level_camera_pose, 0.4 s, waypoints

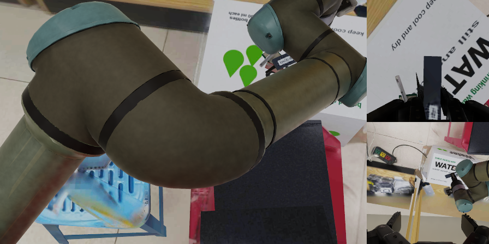R 360 413 224, 1 87 50, -100 1 1, 88. L 178 988 474, 0 100 0, 46 0 -89, 26. Camera 1285, -8 95 30, 100 9 0
R590603306501587550400501501088 L545747369500600500546500411026

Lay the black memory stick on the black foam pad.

L544719349506600500531498405001
